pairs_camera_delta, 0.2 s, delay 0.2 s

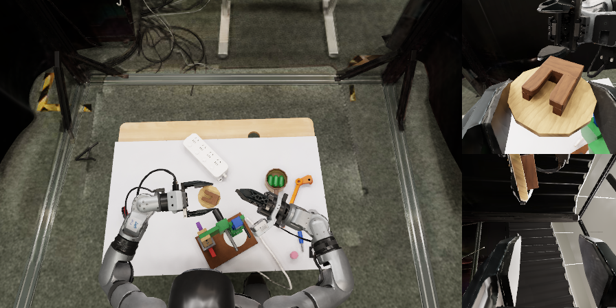R 28 100 861, -90 -44 -9, 18 -17 -97, 47. L -55 115 874, 99 -11 11, 12 98 -13, 59. Camera 1196, -1 -38 -92

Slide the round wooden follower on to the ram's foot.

R: position x=+1 y=+16 z=+1 rotation rx=+4.6 ry=+8.4 rz=-16.2 grip=+1 | L: position x=+0 y=+0 z=+0 rotation rx=-0.1 ry=+0.0 rz=+0.0 grip=-41
